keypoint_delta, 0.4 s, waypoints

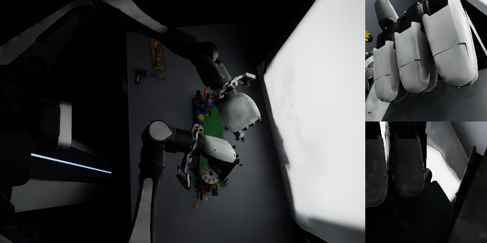R 88 659 35, 6 97 -25, -100 5 -4, 58, tips 31 114 71, 34 30 78, 22 72 5, 35 72 -11, 50 70 -24. L 163 633 204, -19 97 -14, 51 -2 -86, 92, tips 28 -133 75, 33 -13 79, 19 -71 12, 34 -70 -2, 41 -78 -26. Camera 866, 0 96 29, 100 0 0

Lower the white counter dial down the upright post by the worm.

R496511499456502496543496499t500500500i500500500 L500500500502500496498500504t500500500i500500500
